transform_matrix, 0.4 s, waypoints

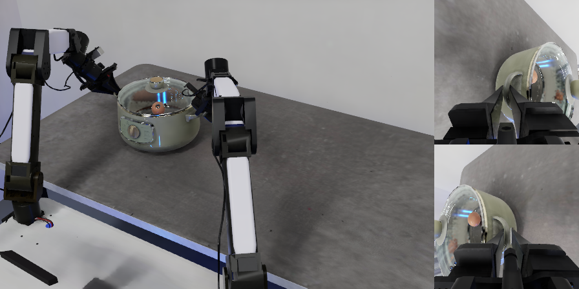R 492 100 116, 44 55 -71, 7 -81 -58, 10. L 471 397 115, 48 -48 -74, 9 -81 58, 10. Camera -586 -576 842, 72 42 -55, 50 -86 0
right matrix: 0.897 0.073 0.435 0.492 -0.200 -0.812 0.548 0.100 0.393 -0.579 -0.714 0.116; gripper: 0.010
left matrix: 0.875 0.089 0.476 0.471 0.342 -0.809 -0.477 0.397 0.343 0.580 -0.739 0.115; gripper: 0.010

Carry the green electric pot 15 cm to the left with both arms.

right matrix: 0.893 0.046 0.447 0.497 -0.233 -0.803 0.548 0.100 0.385 -0.594 -0.707 0.112; gripper: 0.033
left matrix: 0.874 0.072 0.481 0.472 0.326 -0.820 -0.470 0.399 0.360 0.567 -0.741 0.112; gripper: 0.033
